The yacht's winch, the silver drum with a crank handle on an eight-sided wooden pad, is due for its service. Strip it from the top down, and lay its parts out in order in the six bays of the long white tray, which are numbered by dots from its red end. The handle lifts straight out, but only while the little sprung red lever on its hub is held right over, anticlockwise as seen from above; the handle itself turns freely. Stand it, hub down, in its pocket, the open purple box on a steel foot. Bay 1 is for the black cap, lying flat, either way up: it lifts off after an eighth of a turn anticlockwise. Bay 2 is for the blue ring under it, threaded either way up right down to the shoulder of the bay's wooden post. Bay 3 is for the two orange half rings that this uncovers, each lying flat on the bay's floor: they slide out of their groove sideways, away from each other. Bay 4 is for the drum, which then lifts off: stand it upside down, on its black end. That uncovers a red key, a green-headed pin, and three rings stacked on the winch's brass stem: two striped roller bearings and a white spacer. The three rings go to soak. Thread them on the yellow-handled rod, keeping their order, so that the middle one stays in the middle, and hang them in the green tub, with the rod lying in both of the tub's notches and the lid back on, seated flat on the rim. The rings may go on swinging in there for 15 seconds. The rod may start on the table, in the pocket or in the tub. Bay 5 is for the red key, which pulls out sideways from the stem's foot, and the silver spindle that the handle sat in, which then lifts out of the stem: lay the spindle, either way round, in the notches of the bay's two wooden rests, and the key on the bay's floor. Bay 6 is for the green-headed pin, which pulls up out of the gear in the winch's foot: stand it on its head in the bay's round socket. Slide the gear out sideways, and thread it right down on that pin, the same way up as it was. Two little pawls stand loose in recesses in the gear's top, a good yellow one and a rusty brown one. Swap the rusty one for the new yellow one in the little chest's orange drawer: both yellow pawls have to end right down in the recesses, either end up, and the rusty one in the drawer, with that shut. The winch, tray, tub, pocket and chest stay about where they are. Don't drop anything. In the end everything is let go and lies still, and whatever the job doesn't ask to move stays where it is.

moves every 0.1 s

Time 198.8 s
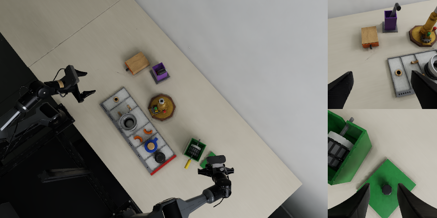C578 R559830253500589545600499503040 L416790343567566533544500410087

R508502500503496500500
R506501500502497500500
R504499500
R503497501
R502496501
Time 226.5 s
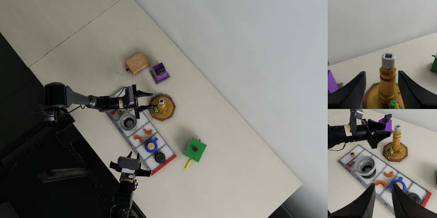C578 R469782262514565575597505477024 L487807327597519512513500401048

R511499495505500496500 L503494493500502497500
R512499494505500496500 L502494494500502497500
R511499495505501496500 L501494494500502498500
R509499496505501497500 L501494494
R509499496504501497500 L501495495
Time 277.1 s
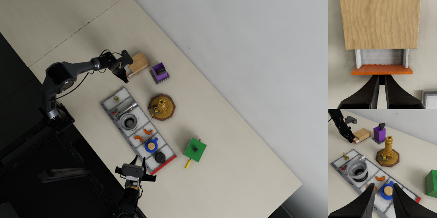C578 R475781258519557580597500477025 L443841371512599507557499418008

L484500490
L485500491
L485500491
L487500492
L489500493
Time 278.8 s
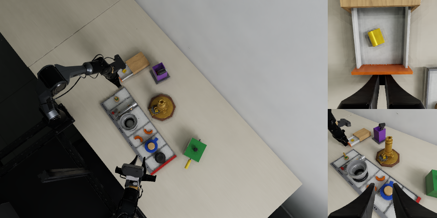C578 R475781258519557580597500477025 L435841366512599508557499418008

hold
hold
hold
L500499500500500500522
L500499500500500500522
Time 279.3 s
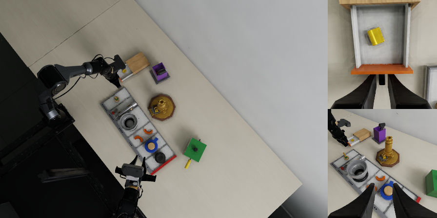C578 R475781258519557580597500477025 L435842365512599507556499417023

L501499501500500500512
L502499501
L502499502
L502499502
L503485502502499496500
L504471503503498493500
L507467506505496487500
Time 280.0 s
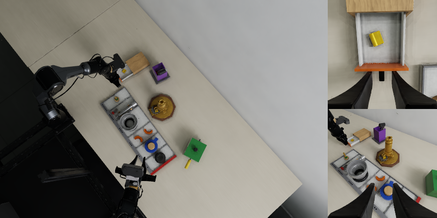C578 R475781258519557580597500477025 L436836366516598509557498418029

L509472508505495484500
L511482509507494481500
L514486512509493478500
L516491514511491478500
L516494516513489479500
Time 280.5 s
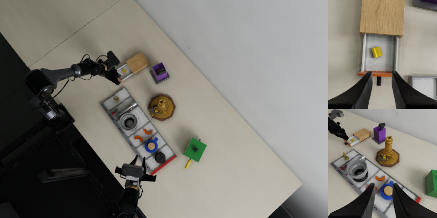C578 R475781258519557580597500477025 L440831368540590520563489423029

L514498516514487484500
L510500516514487490500
L509500513512488494500
L506502508508492497500
L504505506507492500496
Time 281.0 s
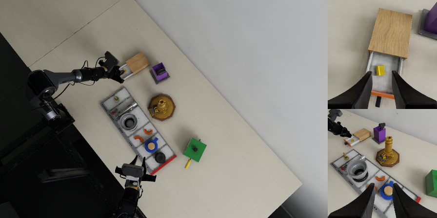C578 R475781258519557580597500477025 L444830373547579539572490432028

L504507506506491502500
L503509506507490504500
L503509507507489504500
L503505507506492503500
L502501506504496502500
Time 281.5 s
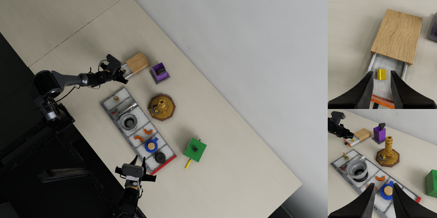C578 R475781258519557580597500477025 L445833374540577549580497440026

L501500504502499501500
L501500503
L501500503
L501500503
L501501503
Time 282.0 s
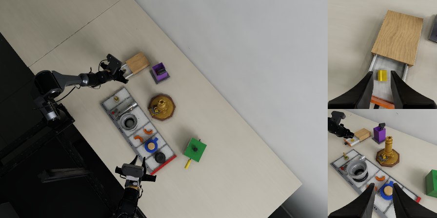C578 R475781258519557580597500477025 L445833374539577550580497440026

L501501502
hold
hold
hold
hold
L502506501500499500500
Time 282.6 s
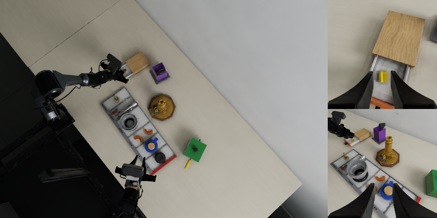C578 R475781258519557580597500477025 L445833375539577550580498441026

L503511502
L503513503
L502509502
L502507502
L501506502
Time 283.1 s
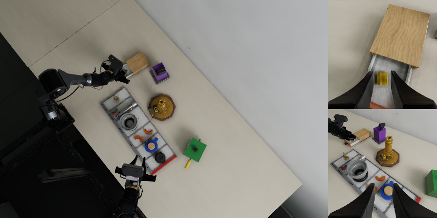C578 R475781258519557580597500477025 L446838376538577550581499441026

L501507502
L501508502
L501508502501499499500
L500507502
L500504501
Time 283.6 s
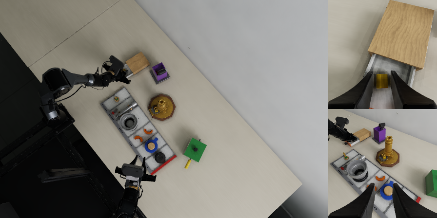C578 R475781258519557580597500477025 L447841376539577551581498441026

L499502500
L498501499
L498501499
L498501499
L498501499
L498501499
L498501499
L498501499
L499501499
hold
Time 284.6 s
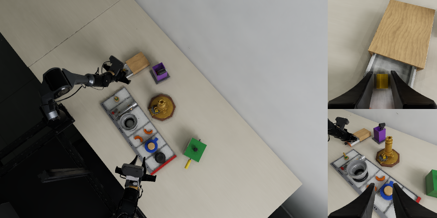C578 R475781258519557580597500477025 L447841376539577552581498442026

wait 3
L499501500500499501495
L499500500500499501495
L500500500500500500492
L500500501500500500492
L501500501500500500492
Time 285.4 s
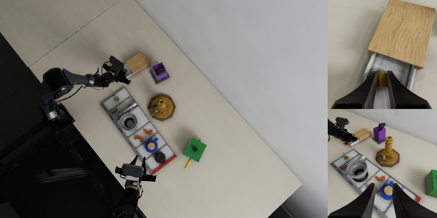C578 R475781258519557580597500477025 L447841376538577552581499442016

L500500501500500500493
L500500501500500500495
L500500501500500500495
L500500501500500500506
hold
